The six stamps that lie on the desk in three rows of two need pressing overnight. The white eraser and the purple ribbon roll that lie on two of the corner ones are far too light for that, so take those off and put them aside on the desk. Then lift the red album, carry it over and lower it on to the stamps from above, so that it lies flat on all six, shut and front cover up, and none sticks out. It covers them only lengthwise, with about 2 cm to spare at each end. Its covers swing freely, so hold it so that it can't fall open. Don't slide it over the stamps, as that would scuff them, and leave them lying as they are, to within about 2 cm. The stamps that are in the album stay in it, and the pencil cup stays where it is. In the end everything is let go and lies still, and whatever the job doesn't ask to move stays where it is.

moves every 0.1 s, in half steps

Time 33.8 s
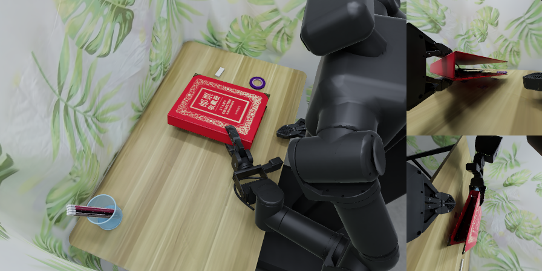C559 R570732394402511485485500599000e656663434 L523722390468513594496599485051e594675276

L502480533508498503490e487508502
L502482535506498503490e482508497
L510480536506502501490
L508480532508502501490
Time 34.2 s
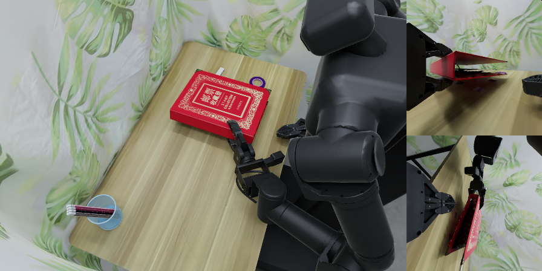C559 R570732394402511485485500599000e656663434 L525722395468513594496599485051e593676277

L500482524506498501490
L498480522506498501490e486504497
L499478518506498503490e481504490
L501480518506500503490
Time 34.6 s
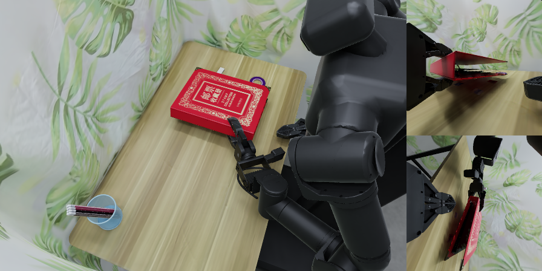C559 R570732394402511485485500599000e656663434 L525722398467513594496599485051e591676277

L503482519506500501490
L499482518506500501490
L497480516506500501490e486504497
L496480511506500501490e487504496
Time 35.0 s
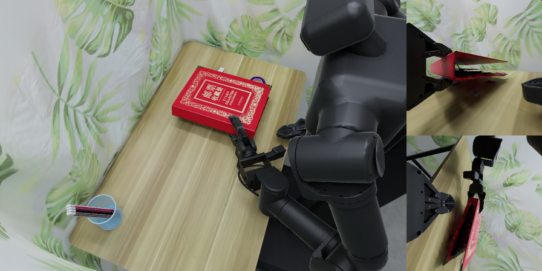C559 R570732394402511485485500599000e656663434 L526722400467513594496599485051e590677277

L497480508506500503490
L495482505506500503490
L495480505506500501490
L495480505506500501490
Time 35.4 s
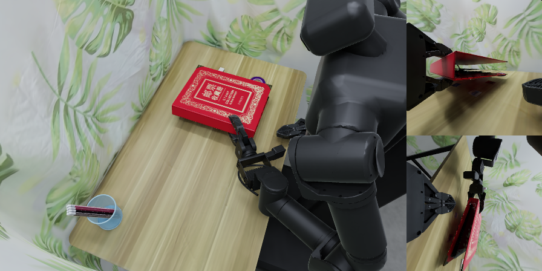C559 R570732394402511485485500599000e656663434 L526721401467512594496599486051e589677277

L497484504
L497488504
L498492502
L498496502
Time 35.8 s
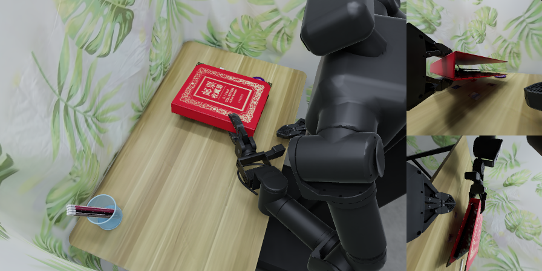C559 R570732394402511485485500599000e656663434 L526720401467510594495599487051e589677277

hold
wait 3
R500500500500500500540 L502518498
R500500500500500500540 L503536496
R500500500500500500540 L503544496
